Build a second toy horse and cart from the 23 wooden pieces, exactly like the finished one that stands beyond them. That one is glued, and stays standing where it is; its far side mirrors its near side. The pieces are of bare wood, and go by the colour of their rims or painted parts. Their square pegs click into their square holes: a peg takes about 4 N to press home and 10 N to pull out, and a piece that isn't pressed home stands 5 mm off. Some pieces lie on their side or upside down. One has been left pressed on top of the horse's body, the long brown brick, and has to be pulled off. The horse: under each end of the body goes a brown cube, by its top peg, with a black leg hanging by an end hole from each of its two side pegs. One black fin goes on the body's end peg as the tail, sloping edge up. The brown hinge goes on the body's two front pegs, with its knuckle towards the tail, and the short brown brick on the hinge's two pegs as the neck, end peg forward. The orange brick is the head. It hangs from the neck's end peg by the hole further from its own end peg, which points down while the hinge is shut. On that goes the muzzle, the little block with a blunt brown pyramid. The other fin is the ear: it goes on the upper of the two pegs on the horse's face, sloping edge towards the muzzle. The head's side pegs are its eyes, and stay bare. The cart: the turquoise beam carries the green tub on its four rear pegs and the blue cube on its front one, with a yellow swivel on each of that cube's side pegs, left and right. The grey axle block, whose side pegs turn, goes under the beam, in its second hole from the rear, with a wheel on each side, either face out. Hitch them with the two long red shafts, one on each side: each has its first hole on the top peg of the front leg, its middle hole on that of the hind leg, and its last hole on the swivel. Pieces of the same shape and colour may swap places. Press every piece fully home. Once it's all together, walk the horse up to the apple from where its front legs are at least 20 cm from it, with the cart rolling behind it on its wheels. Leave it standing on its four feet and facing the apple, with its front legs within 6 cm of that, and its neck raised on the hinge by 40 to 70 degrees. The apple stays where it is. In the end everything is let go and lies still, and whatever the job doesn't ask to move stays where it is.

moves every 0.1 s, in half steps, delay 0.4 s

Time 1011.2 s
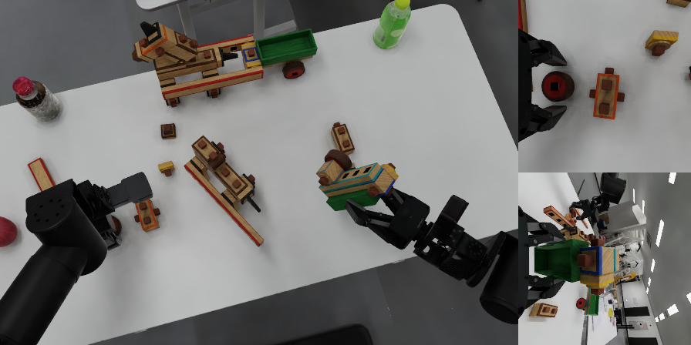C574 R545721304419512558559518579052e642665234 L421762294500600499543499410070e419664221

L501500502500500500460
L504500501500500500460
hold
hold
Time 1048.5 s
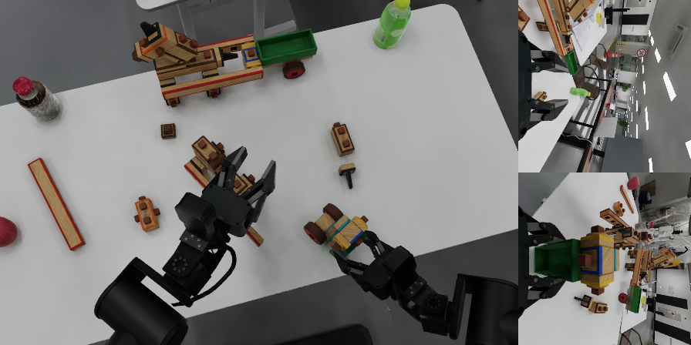C574 R544746284441550563573500568052e642667229 L502692312549510587587484453049e431691190

R523486481 L461546461478504472500
R526484480 L461548461476504471500
R525478482502500501500 L461550461476502471500
R526472486504502501500 L460548463477502469500
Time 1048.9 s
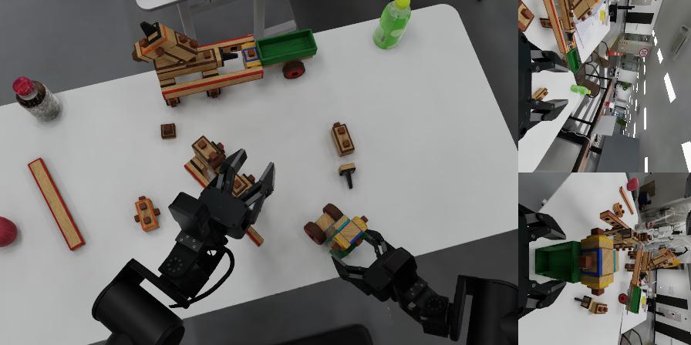C574 R544746282440550563573501569069e643666229 L500694310551511585584476452049e430691188

R526462494509502506500 L466552462477504469500
R525454500512502509500 L468552463476504471500
R526458505514504510500 L477554463476504471500
R523458506515504512500 L482556464476504471500
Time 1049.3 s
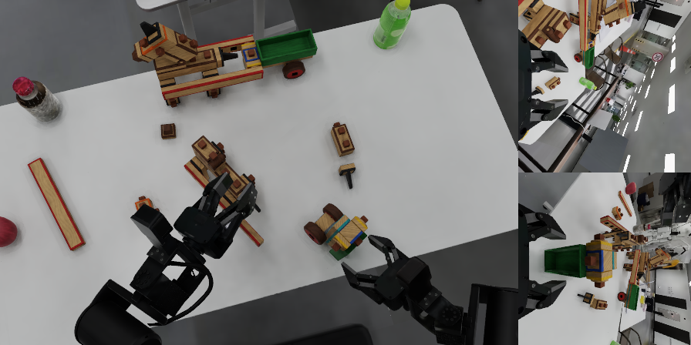C574 R549741279440549563573501569070e646661228 L493701302557511581574450455049e427689179

R519468507515502512500 L490558466476504471500
R517476506514502510500 L494560467476504471500
R509486506514502510500 L502560469476504471500
R503490505515502512500 L508562471475504471500
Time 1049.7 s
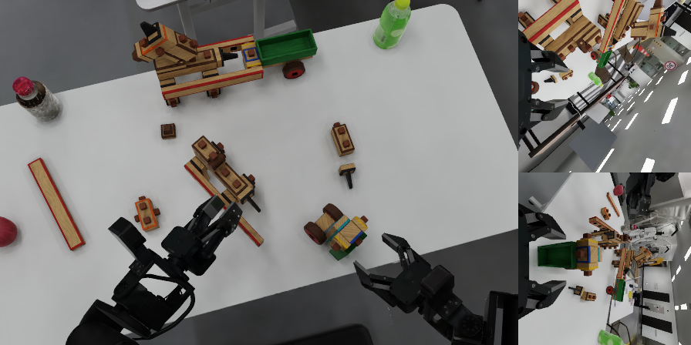C574 R552732279437538568574501567070e648657227 L488710295562510578558428463049e426687173

R498504506515502512500 L516564471475506469500
R495514505515500512500 L520566470477506469500
R487524503513500512500 L521560476478504472500
R485528502510500509500 L518550480481504477500
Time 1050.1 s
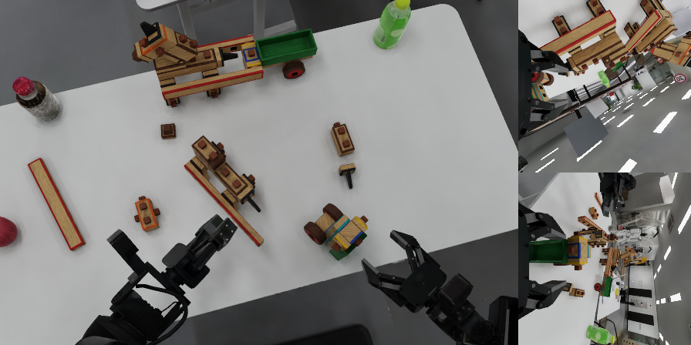C574 R554726280435525572574500567070e648659225 L487721290567508574539412474049e428688171

R487526501508498508500 L515538483486504482500
R495514503507500506500 L509522490492502490500
R495514505505500503500 L508518492494502492500
R493514504505500503500 L508520492492502490500
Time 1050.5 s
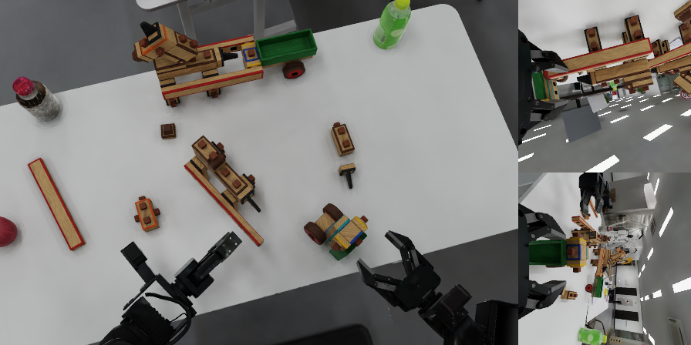C574 R552729280433511574574500567070e643668223 L491733284570504571518402488049e431691172

R493514504505500503500 L509522490492502490500
R493510504 L508518492494502492500
R495510505506500502500 L508514492493502494500
R495508503505500503500e483522487 L508514492495502495500
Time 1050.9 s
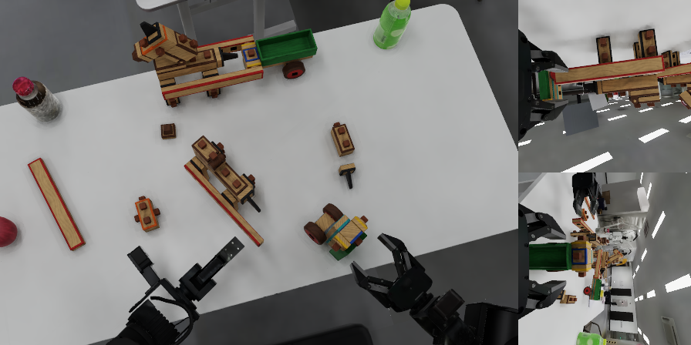C574 R550733279432506573573501568070e639675221 L492738283571502570509401494049e433693174

R495510503503500503500e483520487 L508516492496502493500
R498510501 L508514494495502495500
R499506502 L505508495
L503502497
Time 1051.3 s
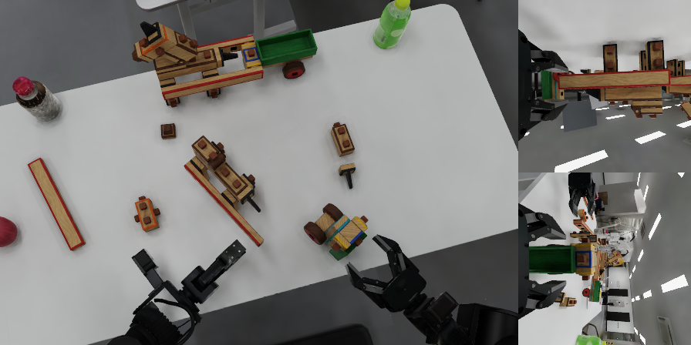C574 R548735279432502573573501568070e635679220 L493741281572501569503400498049e435694175

R503498503 L503502497
R503498503 L503502497
L503502497
L502502499
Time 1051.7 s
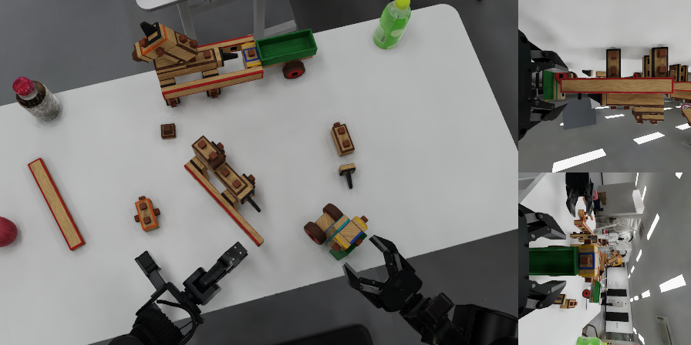C574 R547737279432501573573501568070e633681219 L494742281572500569500400500049e436694176

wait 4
R489500512 L512500509
R480500522 L522500518
R477498525 L526498521
R480498520 L518500519
R484500514 L512500516
R487500511 L511500513
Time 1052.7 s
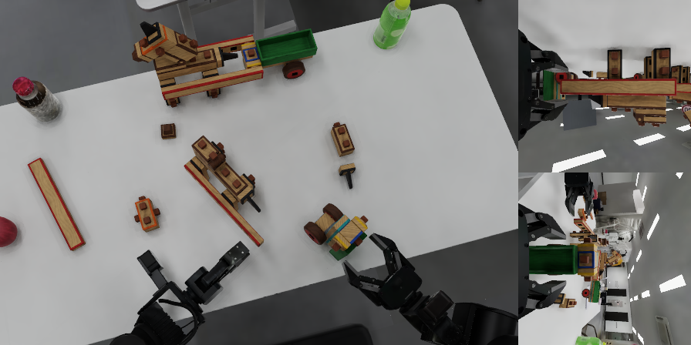C574 R547737281432501573573500568070e633682219 L496743281573501569500400501049e436695177

R487500511 L512498511
R487500511 L512498511
R487498511 L510500511
R489500510 L508500510
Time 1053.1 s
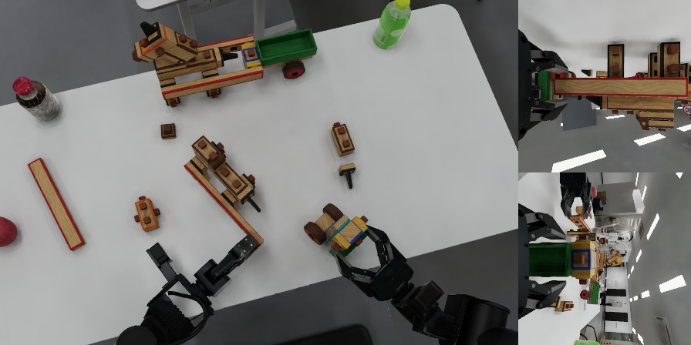C574 R543737285432501573573500568070e631683221 L500743285573500569500400501049e439696180

R493500504502500501460 L503500505501500498460
R498500501502500501460 L501500502501500498460
R498500501500500500460 L500500500500500500463
R498500501500500500460 L500500500500500500470
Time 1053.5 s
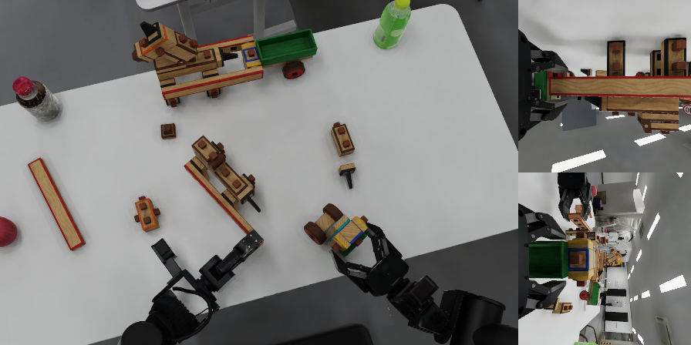C574 R541737287432500573573500568070e630684222 L502743287573500568500400501049e440697181

R498500501500500500460 L500500500500500500470
R500500500500500500460 L500500500500500500470
hold
hold
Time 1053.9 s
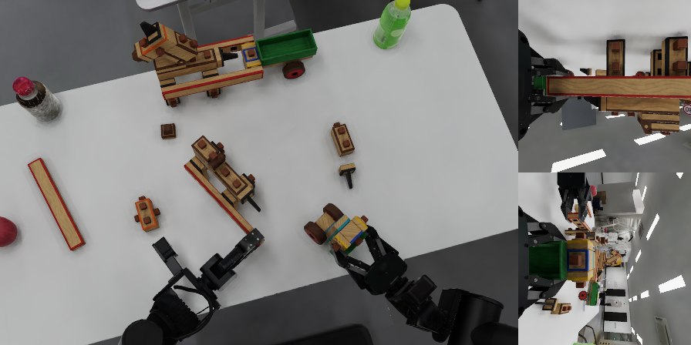C574 R541737287432500573573500568052e629684222 L502743287573500568499400500031e441697182

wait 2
R500476500
R500452500
R499446496493500494490
R498458493483500485490
R497474489478498482490
R495488486474498479490
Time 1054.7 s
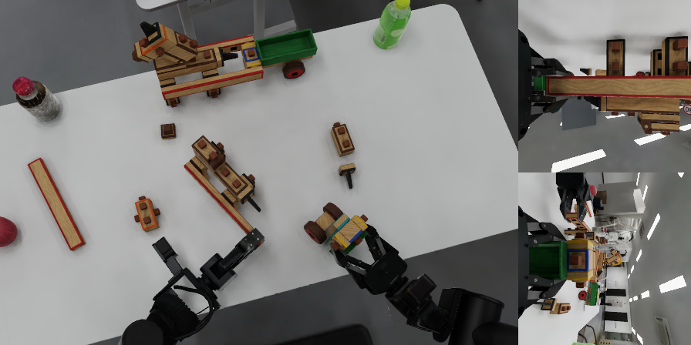C574 R541733287432500573573499568052e633680223 L502743287573500568499400500031e441697182

R495496486475498477490
R495492488475498477490
R496494491475498475490
R494490492477498477490
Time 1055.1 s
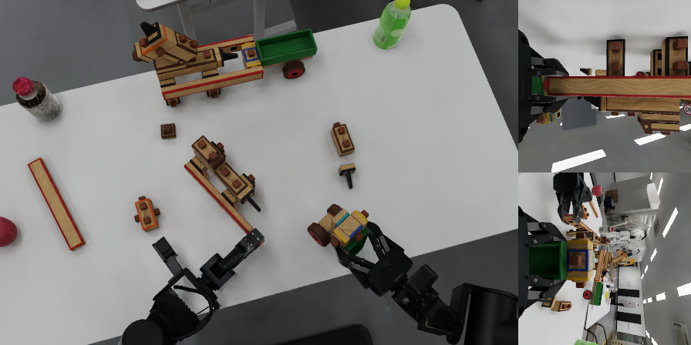C574 R541729286434522572574500568052e641669226 L502743287573500568499400500031e441697182

R493490494477498477490
R493492494475498477490
R492490498477498477490
R490488499479498476490
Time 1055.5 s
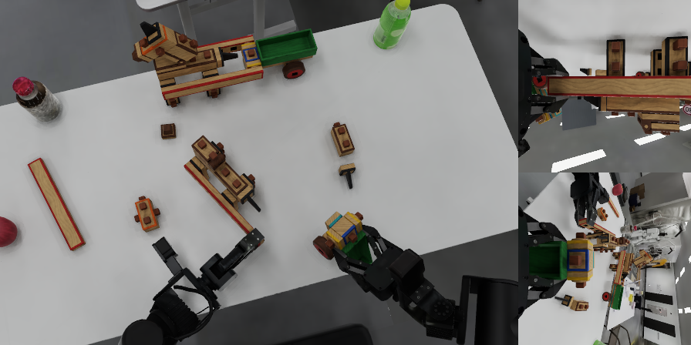C574 R541731283440548564573500568052e645661231 L502743287573500568499400500031e441697182

R487490501479498478490
R483490502477498477490
R484496506477500477490
R480498513479498478490e445544544
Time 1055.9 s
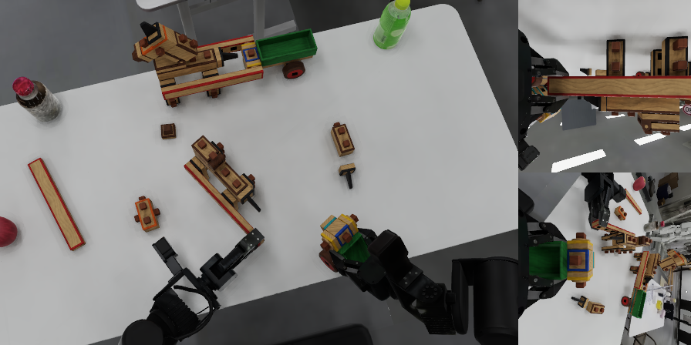C574 R541732281452571551573500568052e644659236 L502743287573500568499400500031e441697182

R477504517479498478490e432548548
R470508519477500477490
R462516525477500477490
R457522532477500477490
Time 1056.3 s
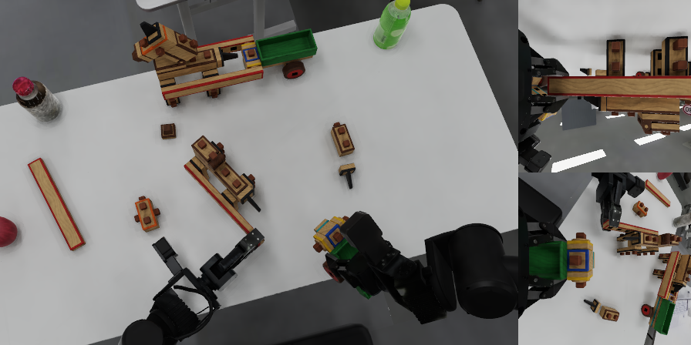C574 R539733279466587535572500569052e635664245 L502743287573500568499400500031e441697182

R451528537477500477490
R449532538480500480490
R457526532486500484490
R465520524489498487490
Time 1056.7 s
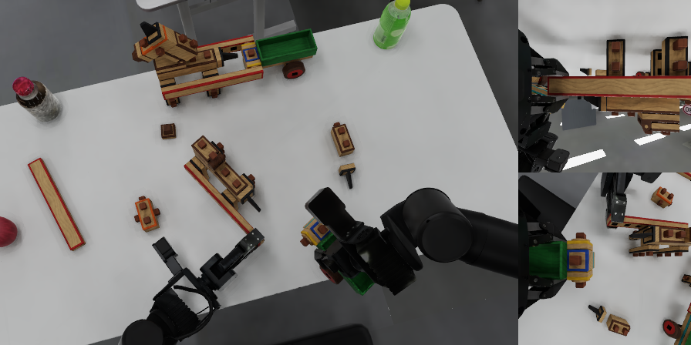C574 R534736282480596520572501569052e621671254 L502743287573500568499400500031e441697182

R470518521490498489490
R473516516492500492490e445480529
R477512510494500492490e454478525
R489506512498500493490
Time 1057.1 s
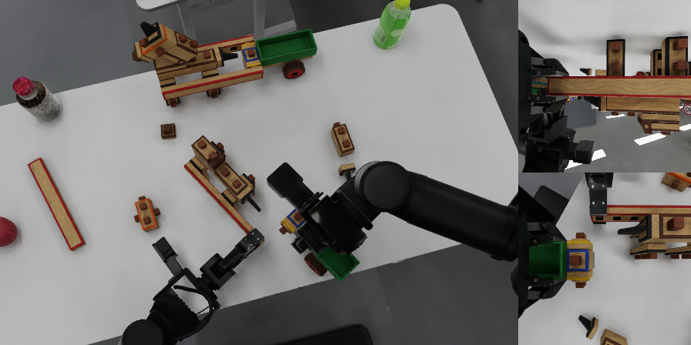C574 R525743288494600505572501569052e600672265 L502743287573500568499400500031e441697182

R489502501
R490502491
R488500489
R489502487
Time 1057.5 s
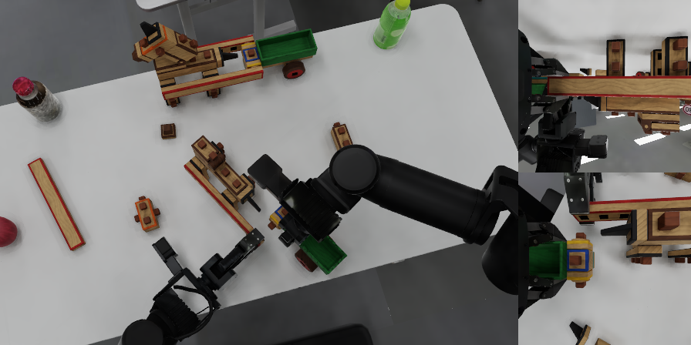C574 R520745291499600501572500569052e591670270 L502743287573500568499400500031e441697182

R489502487e494490507
R489502487e496488509
R497498497
hold
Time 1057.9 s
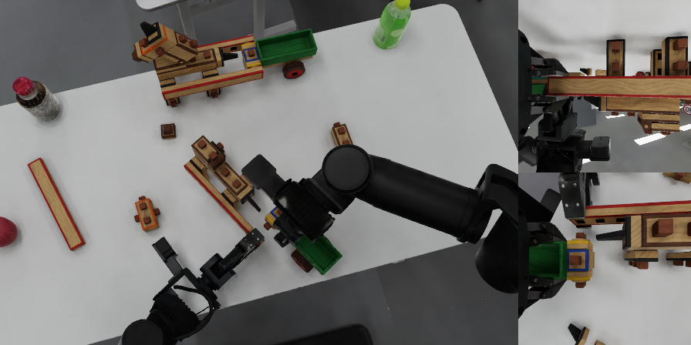C574 R519745290499600501572500569052e589670270 L502743287573500568499400500031e441697182

hold
hold
hold
hold
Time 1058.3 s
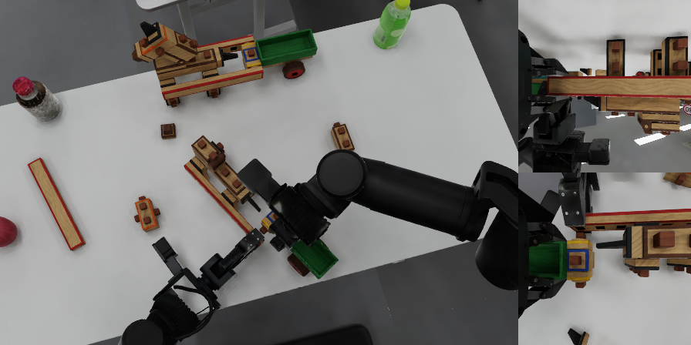C574 R517746288499600500572500569052e589669271 L502743287573500568499400500031e441697182

hold
R499500498
R495500495
R495500495
R495500495e498492506
R497500495e498492506
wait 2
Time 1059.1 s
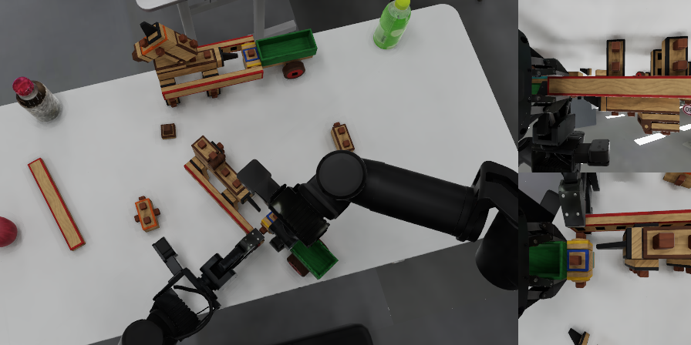C574 R516745288499600501572500569052e589668271 L502743287573500568499400500031e441697182

hold
hold
R501502498499498502490
R499502498
